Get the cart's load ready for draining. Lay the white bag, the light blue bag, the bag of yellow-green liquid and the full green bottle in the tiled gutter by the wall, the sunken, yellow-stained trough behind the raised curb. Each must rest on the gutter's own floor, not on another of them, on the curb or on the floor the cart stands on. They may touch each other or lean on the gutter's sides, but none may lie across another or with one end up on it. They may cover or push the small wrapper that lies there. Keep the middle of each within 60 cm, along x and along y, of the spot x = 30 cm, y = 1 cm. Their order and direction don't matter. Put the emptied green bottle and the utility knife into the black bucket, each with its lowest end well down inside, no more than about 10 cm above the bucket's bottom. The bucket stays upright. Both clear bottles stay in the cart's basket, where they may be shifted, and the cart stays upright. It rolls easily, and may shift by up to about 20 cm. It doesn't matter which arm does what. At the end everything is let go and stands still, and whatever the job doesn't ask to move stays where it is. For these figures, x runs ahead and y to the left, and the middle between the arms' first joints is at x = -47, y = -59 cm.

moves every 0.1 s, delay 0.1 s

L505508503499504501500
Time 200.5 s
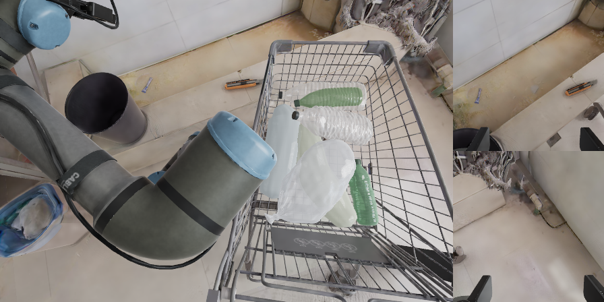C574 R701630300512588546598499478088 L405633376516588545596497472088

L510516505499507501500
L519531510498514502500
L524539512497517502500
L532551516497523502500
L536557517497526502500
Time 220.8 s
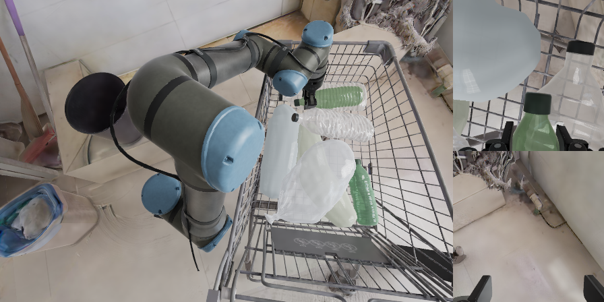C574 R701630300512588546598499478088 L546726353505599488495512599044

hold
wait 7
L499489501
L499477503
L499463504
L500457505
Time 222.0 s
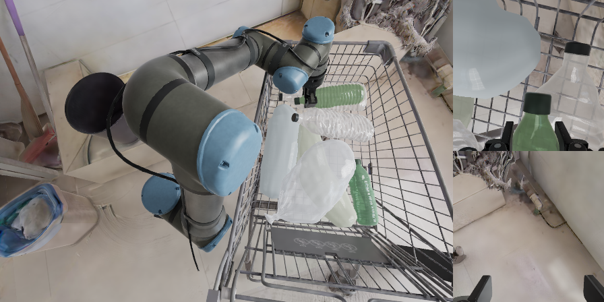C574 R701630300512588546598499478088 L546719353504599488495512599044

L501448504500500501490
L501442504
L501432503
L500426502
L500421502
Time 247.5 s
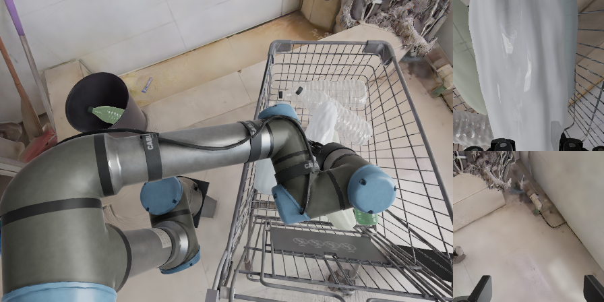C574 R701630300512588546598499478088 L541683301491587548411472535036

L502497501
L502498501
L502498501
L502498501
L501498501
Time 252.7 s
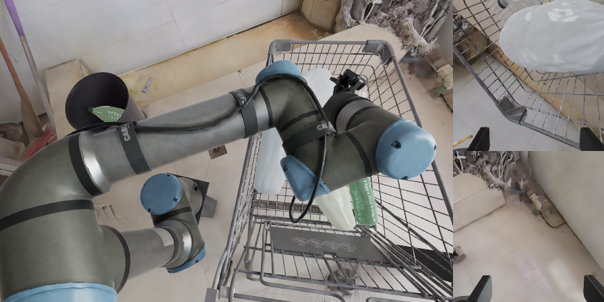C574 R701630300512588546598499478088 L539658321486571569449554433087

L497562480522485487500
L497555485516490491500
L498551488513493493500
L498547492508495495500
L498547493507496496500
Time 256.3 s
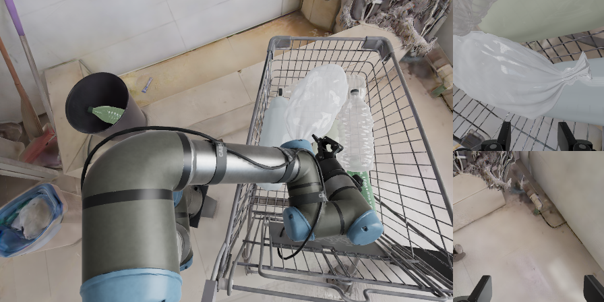C574 R701630300512588546598499478088 L540700307479560577424540448050

L502510484487522529500
L502512484486522528500
L501513485486523528500
L500517490485521526500
L500520494485520524500
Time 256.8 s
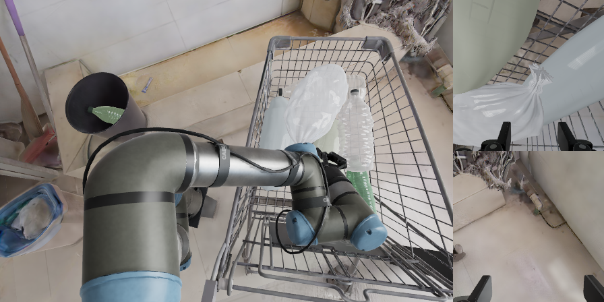C574 R701630300512588546598499478088 L540705300477567571403491477050

L500519498487515518500
L500514499490511513500
L500508500495505506500
L500504500498502502500
hold
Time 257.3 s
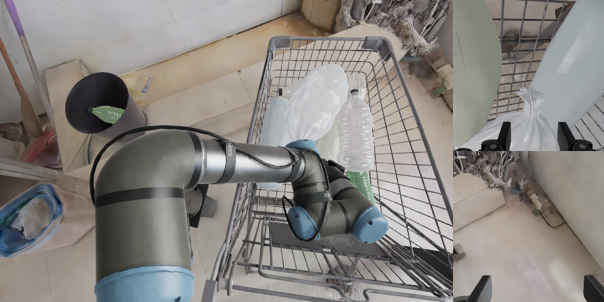C574 R701630300512588546598499478088 L541711300475572565404472494050

hold
hold
hold
L497507504
L494514509
L493520512
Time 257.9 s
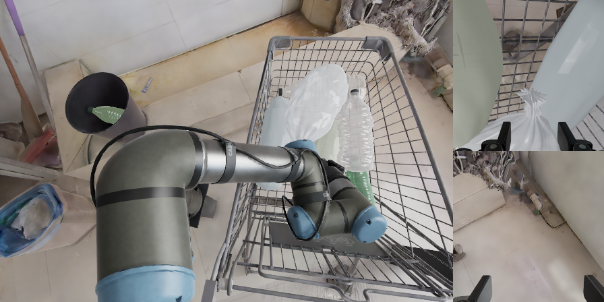C574 R701630300512588546598499478088 L540713301475572565404472495050

L493520513
L494518512
L494515511
L495512509
L495511509
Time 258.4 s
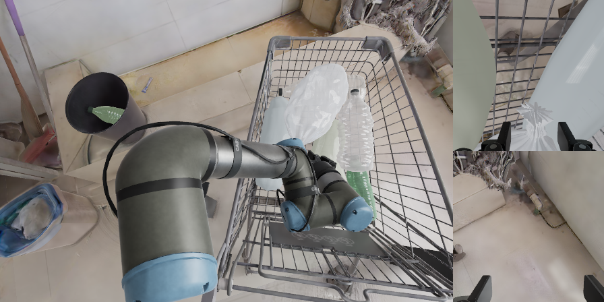C574 R701630300512588546598499478088 L537720306476572565404472495050

L495511509
L495511508
L500500500500500500500
L500500500
L503491491
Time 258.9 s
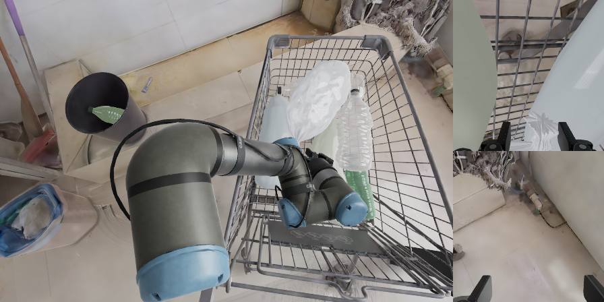C574 R701630300512588546598499478088 L537722308476572565404472495050

L503493494
L502496498
hold
hold
hold
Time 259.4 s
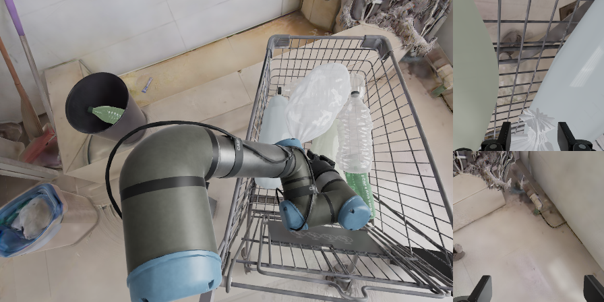C574 R701630300512588546598499478088 L537721306476572565404473495050

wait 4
L502491493500500500460
L505482487500500500460
L508471483499501500460
L509467484498501500469
L509461500492503499540
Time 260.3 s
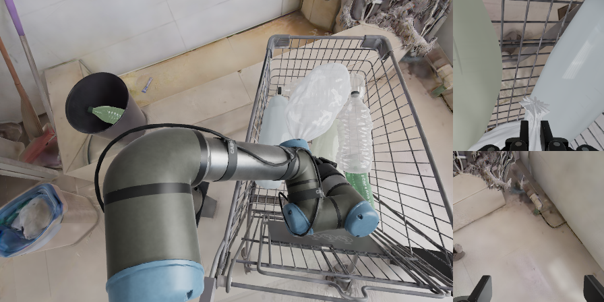C574 R701630300512588546598499478088 L540712302476573564404472496009

L510459516488505498540
L510454537482509496540
L512450545480511495540
L511451554476513493540
L510455556475514492540
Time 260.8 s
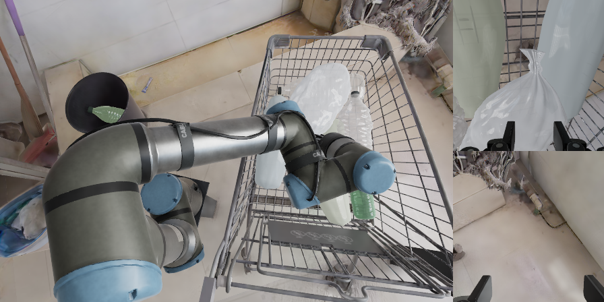C574 R701630300512588546598499478088 L545690317488589544403480516055

L507469557474515490533
L505480557475515488519
L502493555476515486506
L501499555476514485500
L501506550478513485500
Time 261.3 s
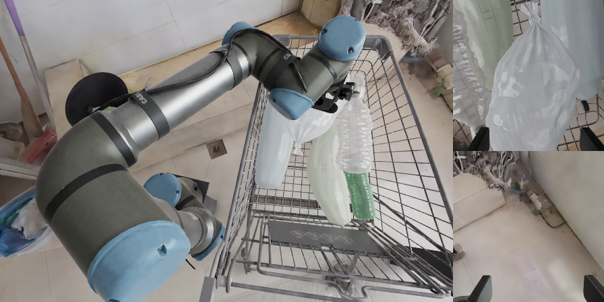C574 R701630300512588546598499478088 L547681343513599505410510541088

L501508548479513485500
L501521533486509489500
L500532523491506492500
L500535508496502497500
L500529504
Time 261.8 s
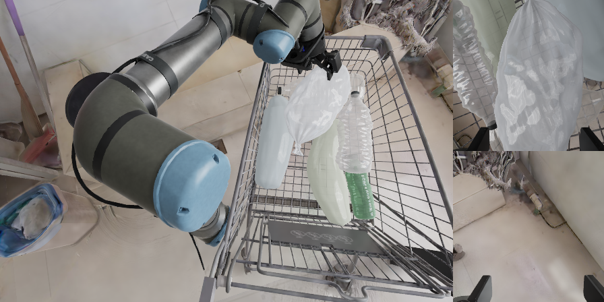C574 R701630300512588546598499478088 L547691357529594481419534548088

L500517499
L500508499
L500502499
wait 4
L499511502499500499500
L499520504499500497500
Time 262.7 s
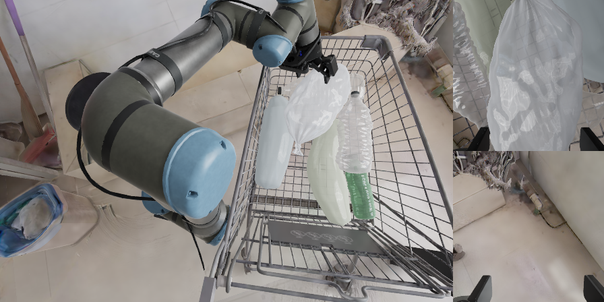C574 R701630300512588546598499478088 L547695357528594480419534548088

L498529506498500496500
L499530507497501496500
L499528505498501497500
L500525503
L500500500
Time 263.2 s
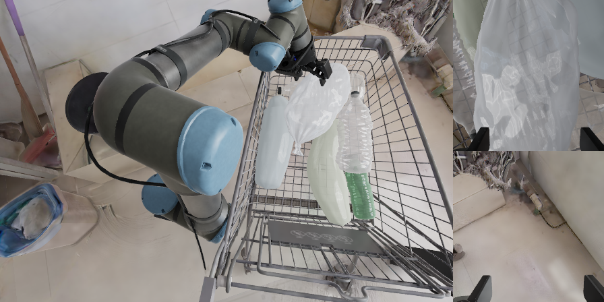C574 R701630300512588546598499478088 L547703360533592478421539547088

L500500500
hold
L500496500
hold
hold
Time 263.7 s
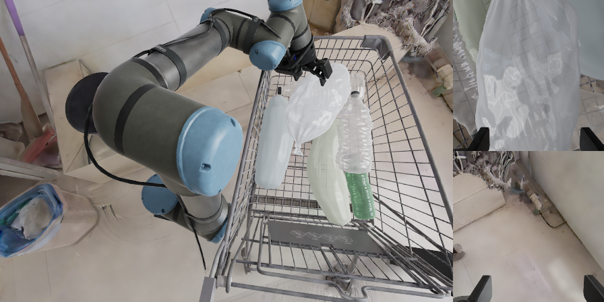C574 R701630300512588546598499478088 L547704360533592477421540547088

L500498498503496504500
L499499495505492508500
L498500493506489511500
L498501493506489511500
L498504496504493508500
L499508499502497504500
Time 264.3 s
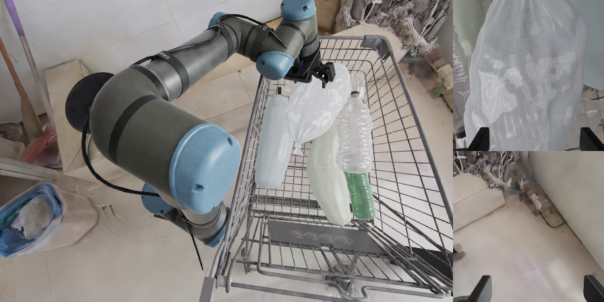C574 R701630300512588546598499478088 L547704358522597489411524538088

L499511502500499500500
L499513501500498500500
L499513500
L499513500500498500500
L500512500
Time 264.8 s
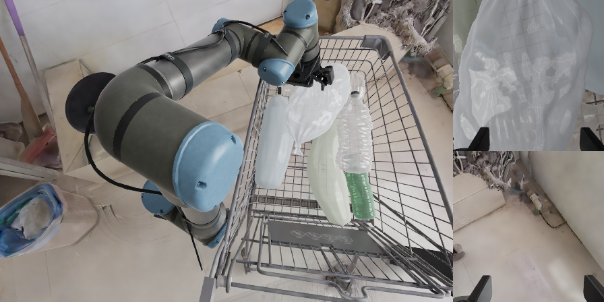C574 R701630300512588546598499478088 L546709358522597490410524536088

L500512500500498500500
L501511499
L501511498
L501510496
L501509495
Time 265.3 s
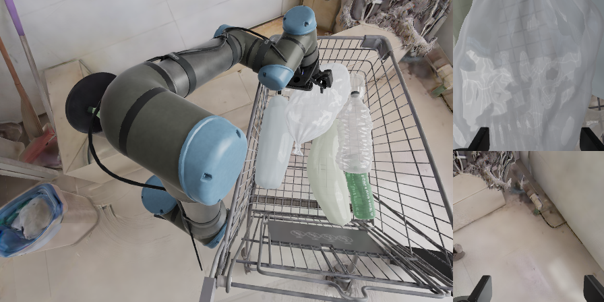C574 R701630300512588546598499478088 L547714358522597491409524535088

L503505494499501499500
L505502493499502498500
L507498493498504498500
L508496493499505498500
L509494494499506498500
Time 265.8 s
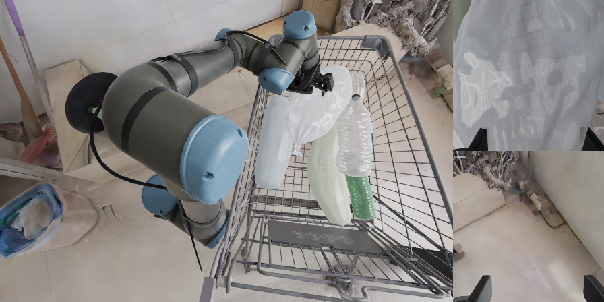C574 R701630300512588546598499478088 L549714356523597488411526538088

L509495493499507497500
L510494493498507497500
L510495493498507497500
L507497496499504498500
L503499498
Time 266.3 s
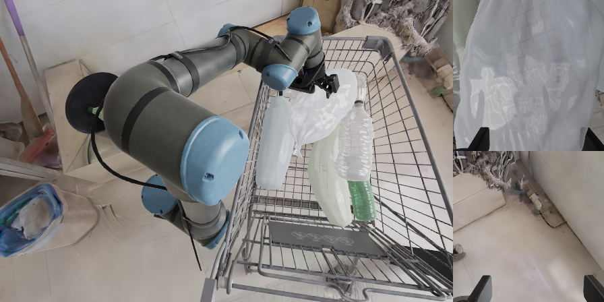C574 R701630300512588546598499478088 L553712353526595484416530546088

hold
hold
hold
L502503498498506498500
L504506496497512497500
L506509496496516495500
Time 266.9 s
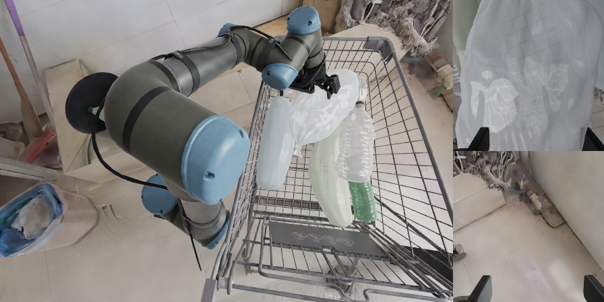C574 R701630300512588546598499478088 L553713353526594481420533551088

L506509496496515495500
L506508498496513496500
L507508498497510497500
L505501498498506498500
L504495497498503498500
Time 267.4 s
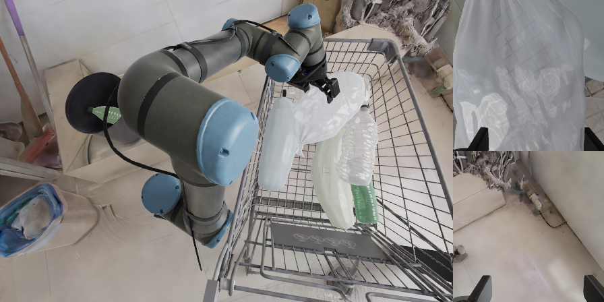C574 R701630300512588546598499478088 L556716351528592471433540563088

L503489497
L504488498499500498500
L504486498498500498500
L504486498498500498500
L504485498498500498500
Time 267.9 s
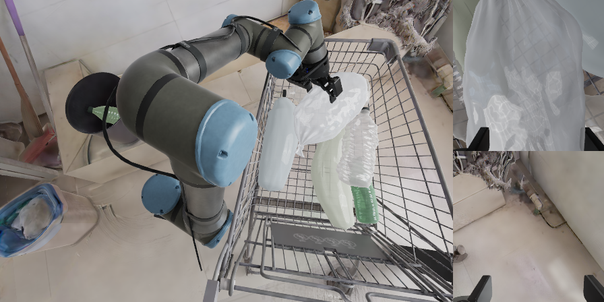C574 R701630300512588546598499478088 L557711350529590467435544562088

L504486497498500497500
L504485497498500497500
L504485496498500497500
L505486496
L506487495
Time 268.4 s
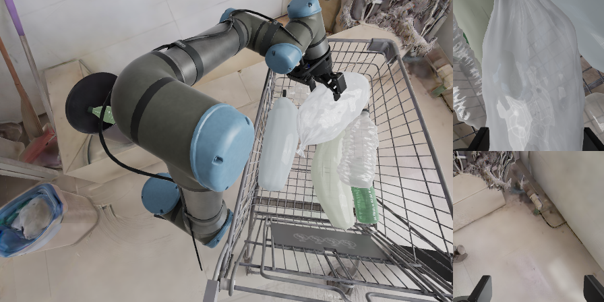C574 R701630300512588546598499478088 L559706348533588465437548560088

L506487495499500499500
L506487494
L504491497
L502495499
hold
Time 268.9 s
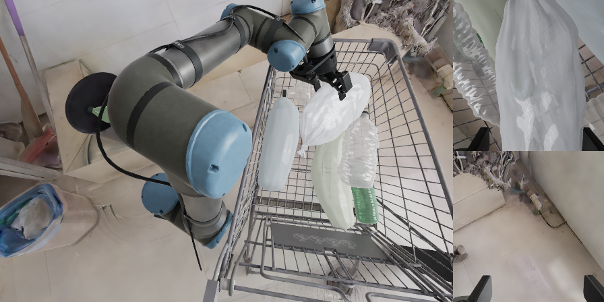C574 R701630300512588546598499478088 L561702346534587464437549560088

hold
hold
hold
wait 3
L502499498501500501500
L504498495503500502500
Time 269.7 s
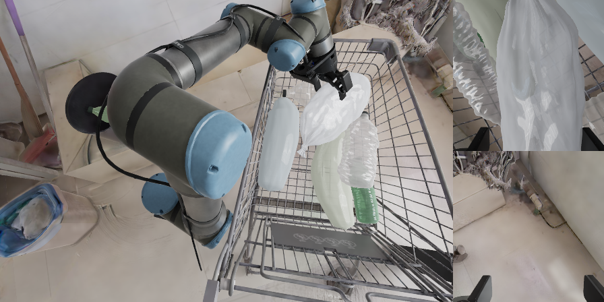C574 R701630300512588546598499478088 L562701346533587465437549560088

L505497493504501503500
L505497492504501503500
L505497492504501503500
L506496493505501503500
L505497493505501504500
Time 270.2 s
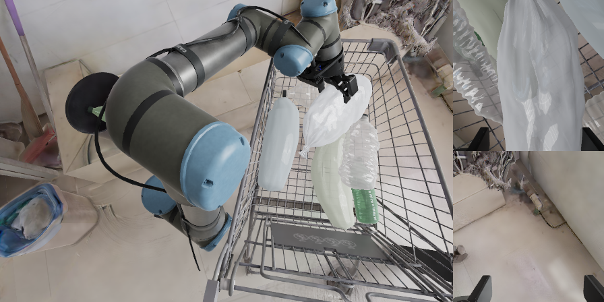C574 R701630300512588546598499478088 L564699343529591470436542564088

L505497493504501504500
L505497493504501503500
L506497494504501503500
L504498496503500502500
L502500498
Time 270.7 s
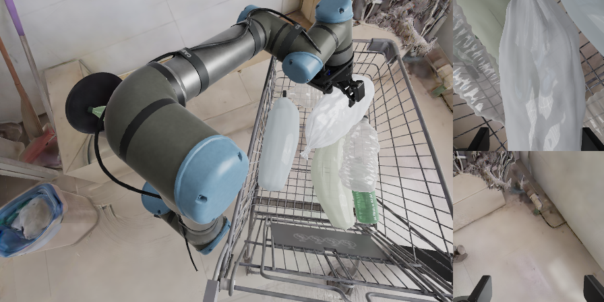C574 R701630300512588546598499478088 L566698340524594476434534567088

hold
hold
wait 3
L502500496502501501500
L504498493504501503500
L507497491505501503500
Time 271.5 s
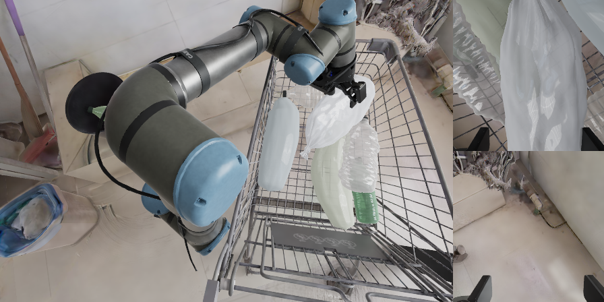C574 R701630300512588546598499478088 L567698339522595479434531569088

L507496492505501504500
L508496492505502503500
L508496492505502504500
L508497492505501503500
L508497491505501504500
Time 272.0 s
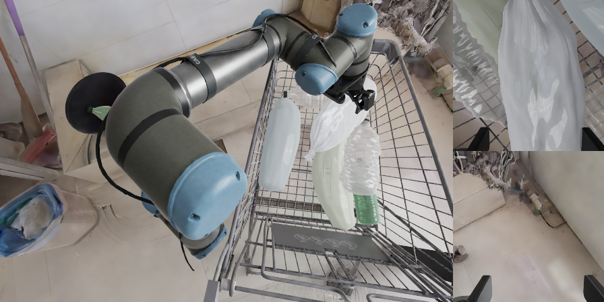C574 R701630300512588546598499478088 L570696335516598485434522572088

L507498492505501504500
L507498492505501504500
L504500495503501502500
L502500498
hold
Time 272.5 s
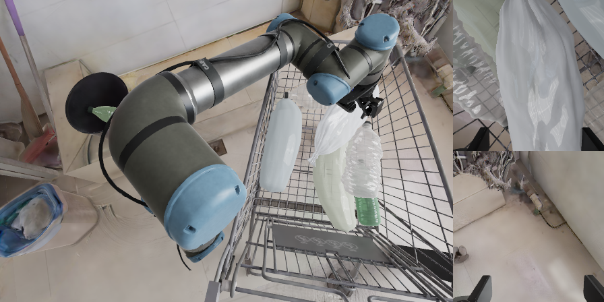C574 R701630300512588546598499478088 L572695332512599491434514574088

hold
hold
L503501497501500501500
L505501495
L507500492502499502500
L507500492502499502500
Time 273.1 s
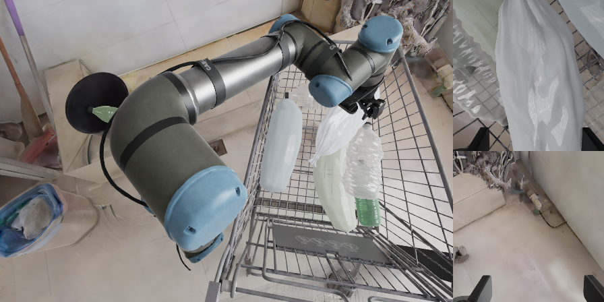C574 R701630300512588546598499478088 L573695331511599492434513574088

L507500492502499502500
L506501493502500502500
L506501493502500502500
L507500492502499503500
L507501492502499503500
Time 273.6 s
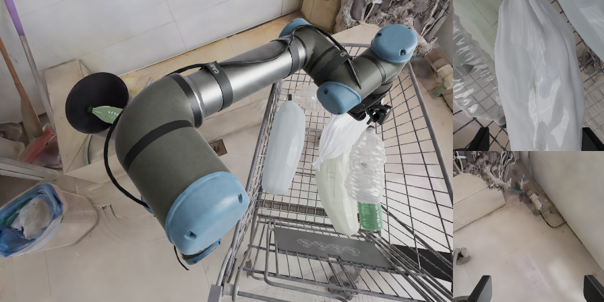C574 R701630300512588546598499478088 L576695328508600496433508574088

L507501492502499502500
L506502492503500502500
L506501492502500502500
L504501495
L502501498
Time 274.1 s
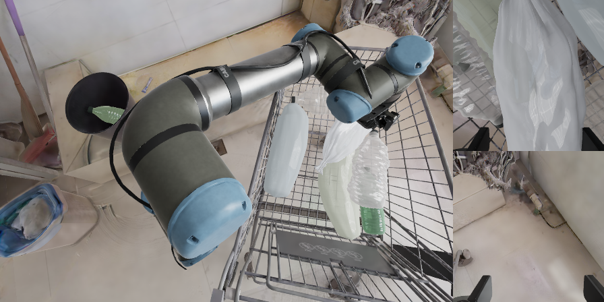C574 R701630300512588546598499478088 L579696324504600500432503574088

hold
hold
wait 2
L503499497
L505498495
L507498493
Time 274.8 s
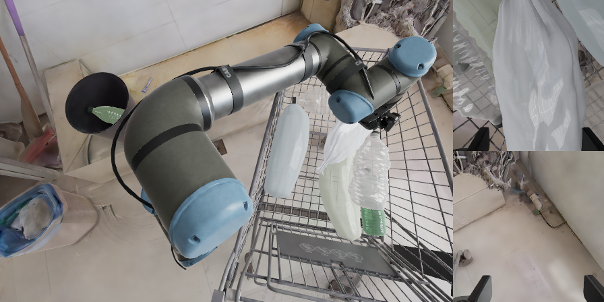C574 R701630300512588546598499478088 L580696323504600500432503573088

L507498493
L507497493500499500500
L507497493
L506497493
L507498493
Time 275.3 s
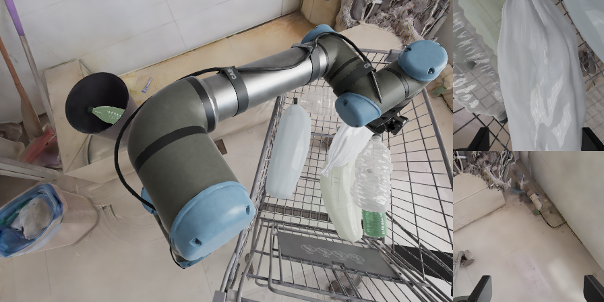C574 R701630300512588546598499478088 L583694320504600500432503573088

L507498493
L507499493
L506499493500499500500
L506498493
L504499495
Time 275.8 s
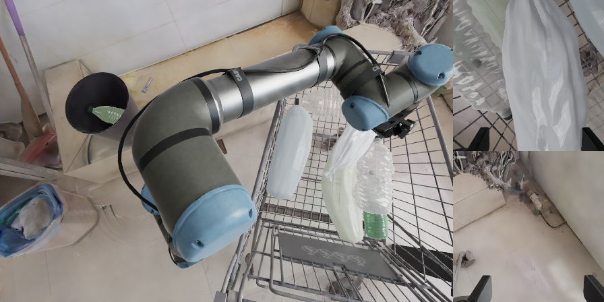C574 R701630300512588546598499478088 L586693317505600500431503572088

L502500497
hold
hold
L503500498499500499500
L506498495498499498500
L508497493496499497500
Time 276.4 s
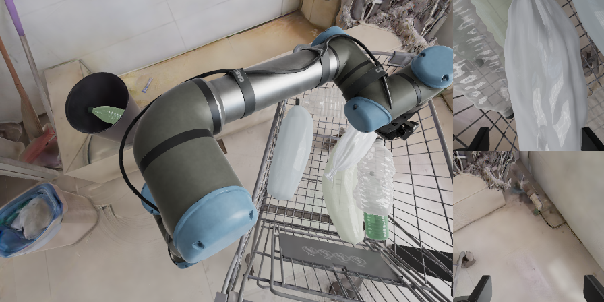C574 R701630300512588546598499478088 L588693316506600499431504572088

L508496493496499496500
L507497493496499496500
L507496494496498496500
L507496493496498496500
L507496494495498496500
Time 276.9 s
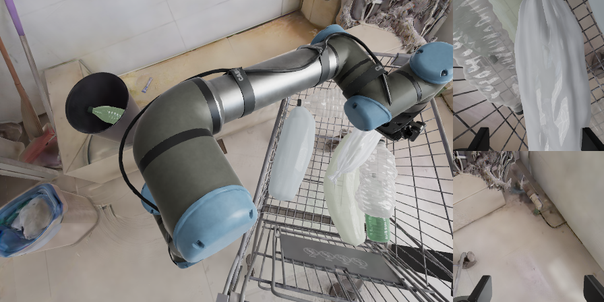C574 R701630300512588546598499478088 L591691313512599493430513570088

L507495494496499495500
L507496494496499496500
L507495493496499496500
L507496494496498496500
L504498496497499497500
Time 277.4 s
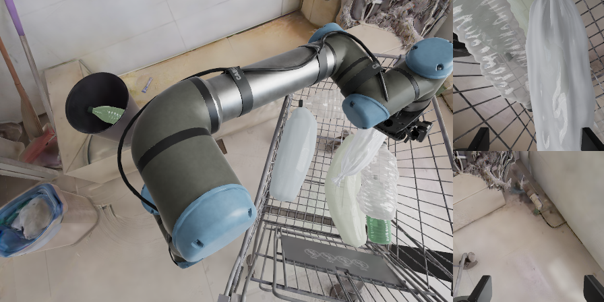C574 R701630300512588546598499478088 L595689310518597487429522567088

hold
hold
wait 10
L499502502
L500503503
L501504505
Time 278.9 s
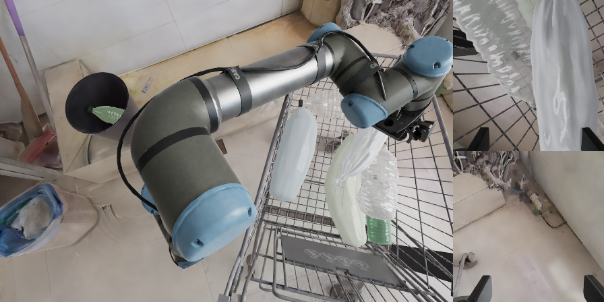C574 R701630300512588546598499478088 L595689310520597486430524567088

L502505505
L502505506
L501506505
L501505505
L501504505
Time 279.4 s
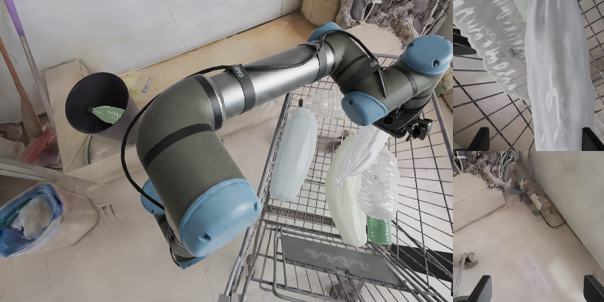C574 R701630300512588546598499478088 L596691312520597486430524567088

L500505506
L500505506
L500503504
L500501502
hold
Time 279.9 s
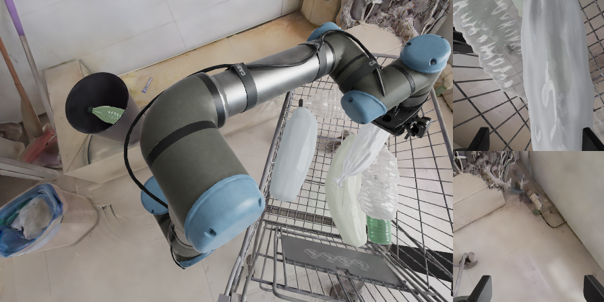C574 R701630300512588546598499478088 L597692314520597486430524567088

hold
L499503501499500502500
L498506501498499504500
L497509501498499506500
L497510500497499507500
L496510499497500508500
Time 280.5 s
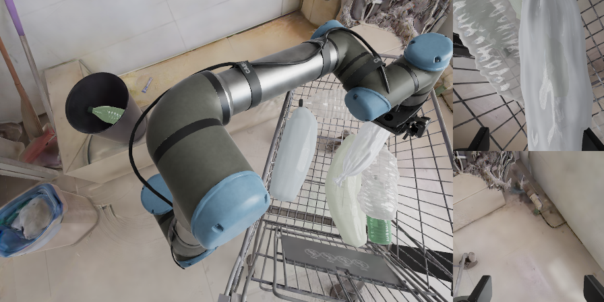C574 R701630300512588546598499478088 L596695314514598484428521566088

L495511498496500509500
L494512498496499509500
L495512498496499509500
L495511497496499509500
L496511496496500509500
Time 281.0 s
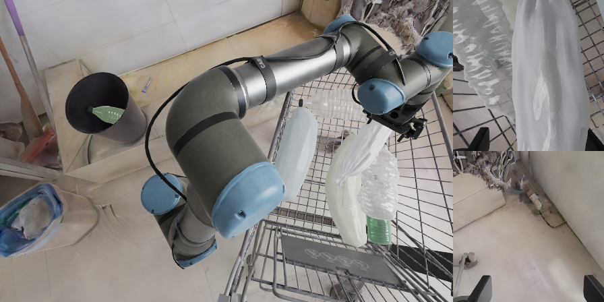C574 R701630300512588546598499478088 L594700313500597478425515564088

L496511496496500509500
L496511496497500508500
L497507497498499505500
L499503498
hold
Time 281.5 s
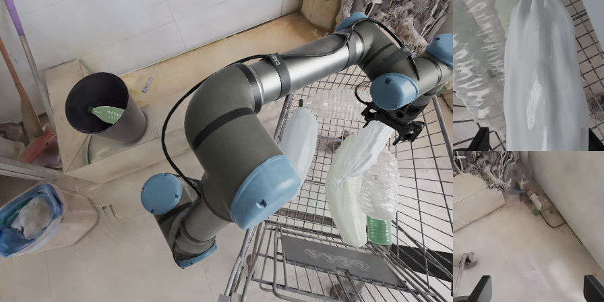C574 R701630300512588546598499478088 L592703312491596474423510563088

hold
hold
hold
L497501502500500500486
L495501504500500500486
L493501506500500500473
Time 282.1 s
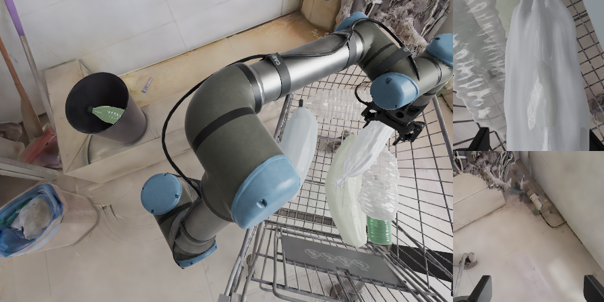C574 R701630300512588546598499478088 L592704313491596473423510563075

L493501504500501500485
L492500506500500500473
L492500505500500500485
L495499505500500500460
L498499502501501500460
